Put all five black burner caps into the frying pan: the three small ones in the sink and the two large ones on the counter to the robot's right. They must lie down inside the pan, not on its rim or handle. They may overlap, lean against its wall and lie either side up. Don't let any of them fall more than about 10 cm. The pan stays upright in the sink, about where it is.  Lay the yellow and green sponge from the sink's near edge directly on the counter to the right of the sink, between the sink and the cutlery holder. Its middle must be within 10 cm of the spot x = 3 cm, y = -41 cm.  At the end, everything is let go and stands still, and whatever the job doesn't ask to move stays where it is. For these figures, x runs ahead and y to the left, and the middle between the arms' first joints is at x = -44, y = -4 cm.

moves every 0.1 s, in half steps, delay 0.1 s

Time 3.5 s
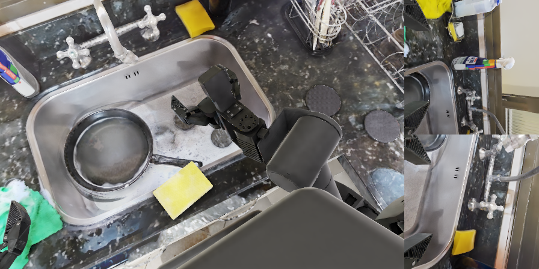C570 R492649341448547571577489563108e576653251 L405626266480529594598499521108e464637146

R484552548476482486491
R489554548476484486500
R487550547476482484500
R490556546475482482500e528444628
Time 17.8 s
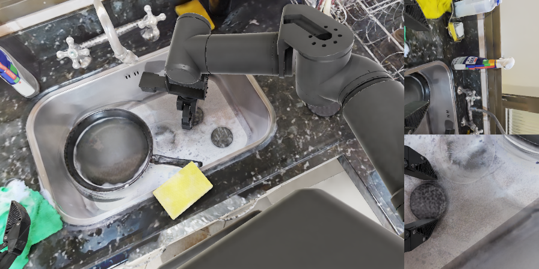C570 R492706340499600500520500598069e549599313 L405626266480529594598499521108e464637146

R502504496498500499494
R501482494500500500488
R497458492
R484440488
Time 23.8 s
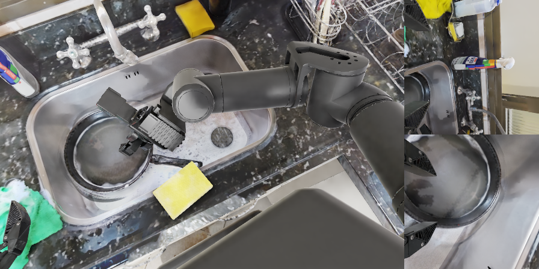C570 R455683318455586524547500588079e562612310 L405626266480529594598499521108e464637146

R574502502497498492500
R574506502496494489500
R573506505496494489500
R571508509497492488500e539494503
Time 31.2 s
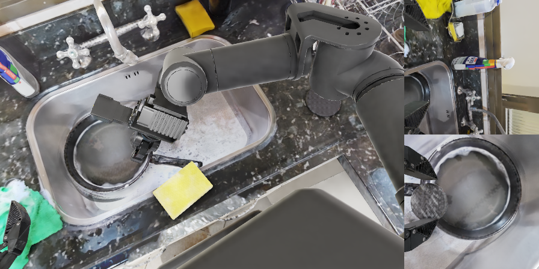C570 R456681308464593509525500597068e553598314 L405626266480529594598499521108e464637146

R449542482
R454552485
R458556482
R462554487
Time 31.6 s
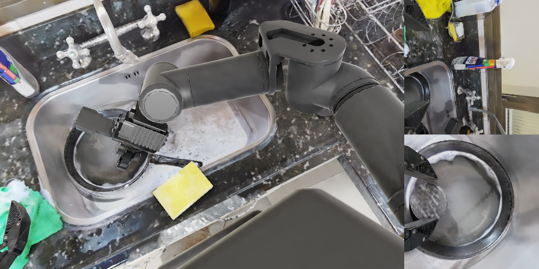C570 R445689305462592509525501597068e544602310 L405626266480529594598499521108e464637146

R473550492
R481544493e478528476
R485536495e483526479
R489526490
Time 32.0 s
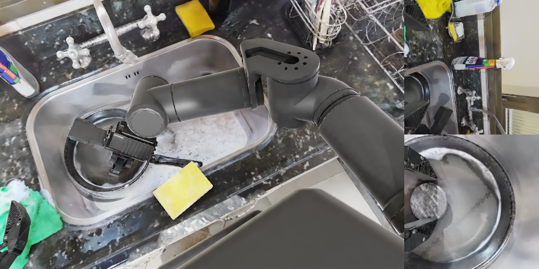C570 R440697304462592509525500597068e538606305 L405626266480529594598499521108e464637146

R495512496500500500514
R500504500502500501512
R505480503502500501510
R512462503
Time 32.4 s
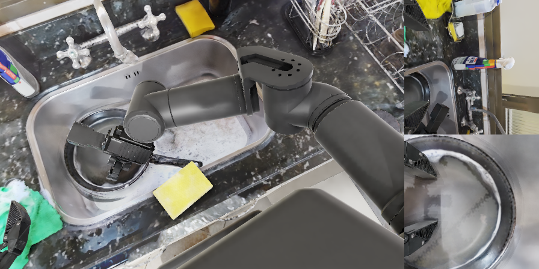C570 R439697302462592509524501597079e537607304 L405626266480529594598499521108e464637146

R507468508
R504488506
R505500504
R505502504
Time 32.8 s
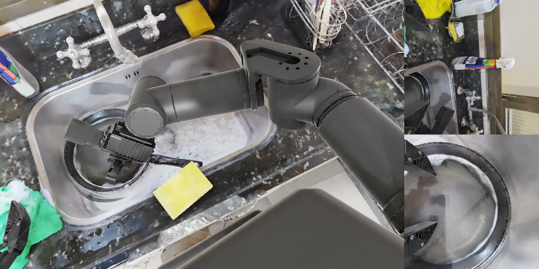C570 R440693302461592509524500597079e538606305 L405626266480529594598499521108e464637146

R505502504
R505502504
R503502504
hold
hold
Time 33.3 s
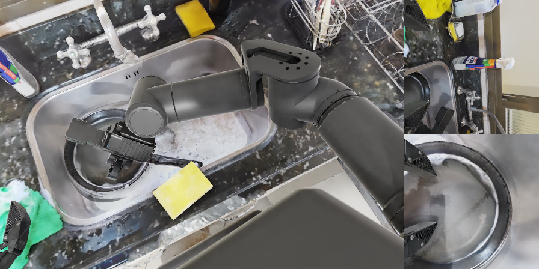C570 R440693303462592509525500597079e541605307 L405626266480529594598499521108e464637146

R532478511
R563456521
R571452531
R563460525500500500500
R561468520
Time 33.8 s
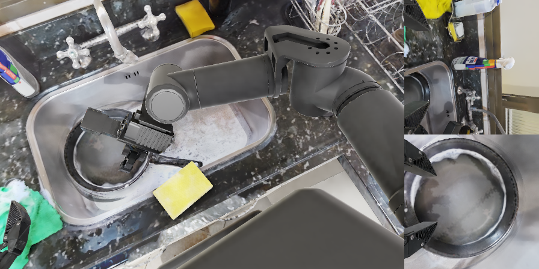C570 R452687307462592509525500597079e550603311 L405626266480529594598499521108e464637146

R560470522499500497500
R564474523
R561474524501502498500e559496510
R565476522500502496500e556496508
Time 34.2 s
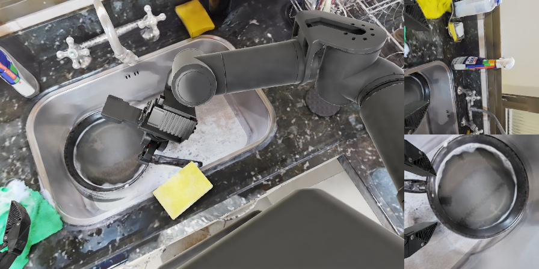C570 R465681311464593509525500597079e561600315 L405626266480529594598499521108e464637146

R565478517495500496500
R565476522498500495500
R564474523498502495500
R563474521499502493500
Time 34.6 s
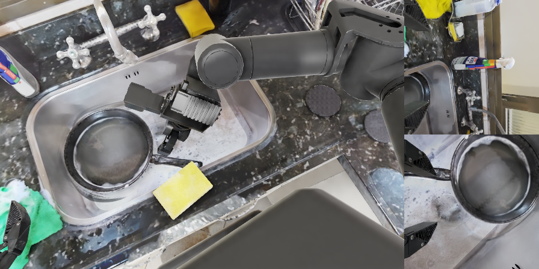C570 R478677315468594508525501597079e572598317 L405626266480529594598499521108e464637146

R564474523499500493500
R562472523499500493500
R564472523497502492500
R562474523499502493500
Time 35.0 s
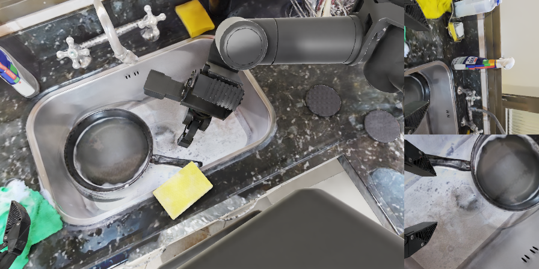C570 R493672319475597506526501597079e582593318 L405626266480529594598499521108e464637146

R564474523499502493500
R565472522498500490500
R562472523498500490500
R563476521499502493500
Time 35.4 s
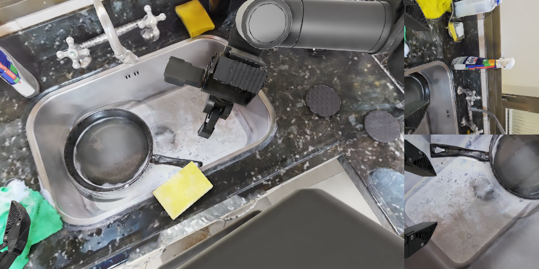C570 R506667323481598504526501596079e589588317 L405626266480529594598499521108e464637146

R568478519497502492500
R568478516497502492500
R567480518500502491500e535462492
R569482517498502490500e536462490
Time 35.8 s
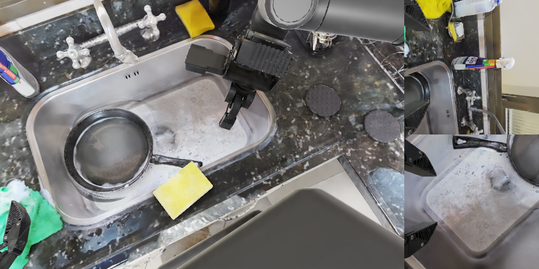C570 R520663326487599503528501596079e596583316 L405626266480529594598499521108e464637146

R569482517498500490500
R570484515499502493500
R572488512499502493500
R571488509498502490500e534474483
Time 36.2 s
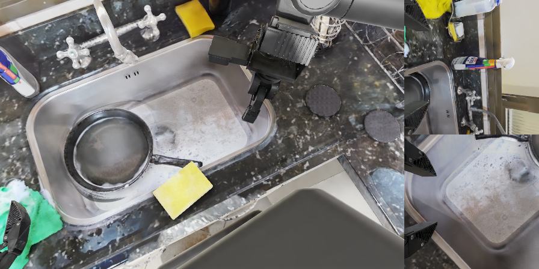C570 R535660329493600501528501596079e603578313 L405626266480529594598499521108e464637146

R568490505498500490515e532472484
R574490508500500491515
R573492505497502492512
R573492505497502492505
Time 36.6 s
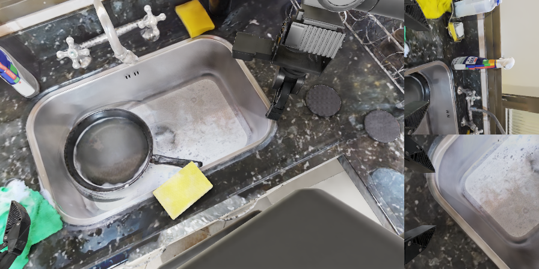C570 R549659330500600499529501596093e610574309 L405626266480529594598499521108e464637146

R572492507500500491500
R572492507500500491500
R565492504499500493515
R556492504499502493515
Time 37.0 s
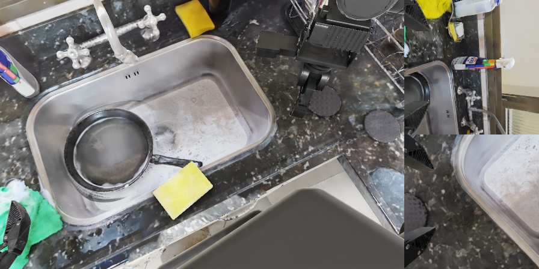C570 R563658331506600497529501596096e616568305 L405626266480529594598499521108e464637146

R543494503499502493512
R526496501500500496506
R522496501
R522498501
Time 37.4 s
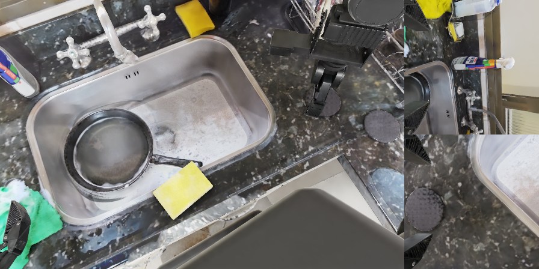C570 R569657331509600497530500595108e619565302 L405626266480529594598499521108e464637146

R520498500499500497500
R516498499e503486493
R515498501
R513498501
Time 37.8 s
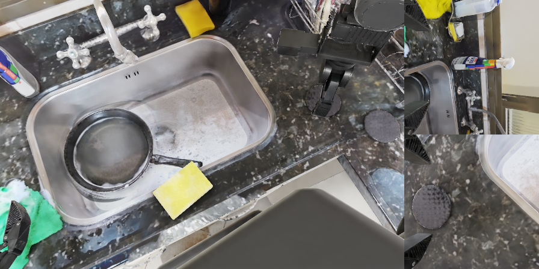C570 R573657331510599496530500595108e621564300 L405626266480529594598499521108e464637146

R512498499499500497500
R514498498e500482496
R509498500e498478495
R503498504
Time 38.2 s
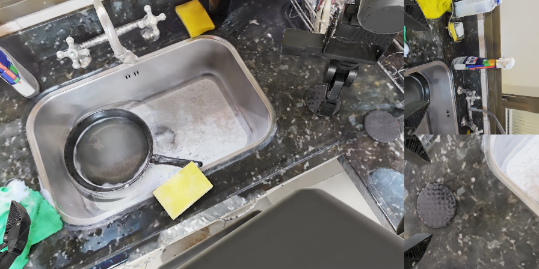C570 R576656331511599496530501595108e622562299 L405626266480529594598499521108e464637146

hold
hold
hold
R504522500
R513546501
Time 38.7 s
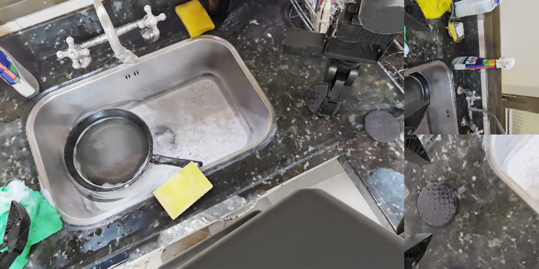C570 R576657332511599497530500595108e622561299 L405626266480529594598499521108e464637146

R515558496
R512554493
R509532495e495492502
R506516496e493484501
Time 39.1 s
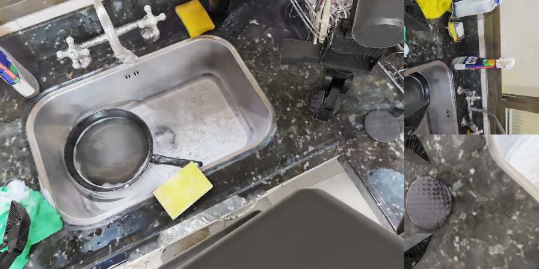C570 R578666332511599496530500596108e622564299 L405626266480529594598499521108e464637146

R505502504501500498476
R501500503500500500476
R499500502500500500480
R499500502500500500490
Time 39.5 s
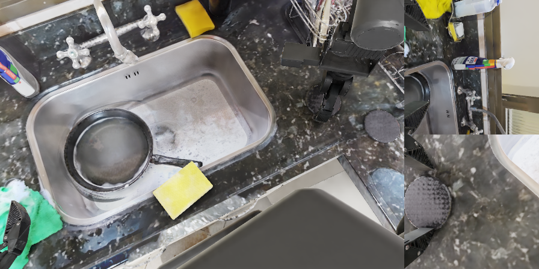C570 R579667332511599496530500595093e622562299 L405626266480529594598499521108e464637146

R501504498500500500494
R501504498500500500494
R501504498500500500494
R497480496500500500488
R493458497
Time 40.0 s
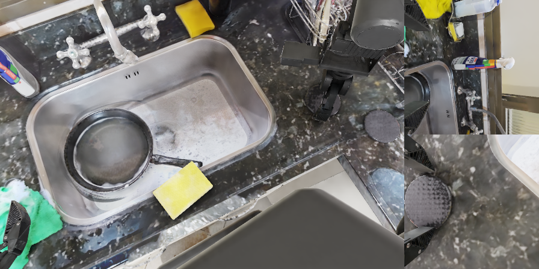C570 R579666331512599496530501595092e621561299 L405626266480529594598499521108e464637146

R476442500
R462440502
R474460508e476456504
R493484510e487472499
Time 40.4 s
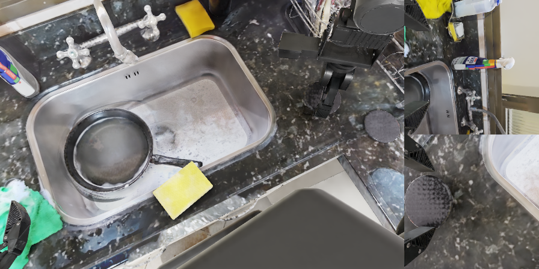C570 R573656331511599496530501596092e619557300 L405626266480529594598499521108e464637146

R505496503
hold
hold
hold
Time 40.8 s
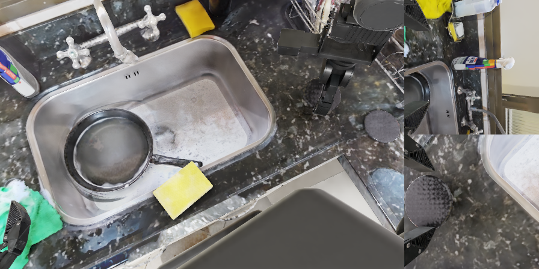C570 R574656331511599496530500595092e618554300 L405626266480529594598499521108e464637146

hold
R469502494500500504490
R441506490501500507490
R435506494503500508490
R435506492504498506490
R432506490503498508490e455470516
